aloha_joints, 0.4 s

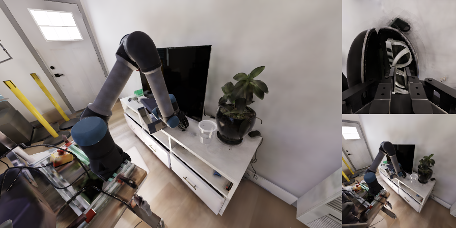R joints -209 -46 124 -187 -85 108, 562 -133 544, 33 -8 -94, -64 71 -29, 16. Camera -124 -470 1128, 72 44 -54, 48 -87 -7
[-3.649, -0.804, 2.157, -3.267, -1.481, 1.891, 0.19]

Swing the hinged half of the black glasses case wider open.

[-3.644, -0.822, 2.055, -3.059, -1.513, 1.906, 0.60]
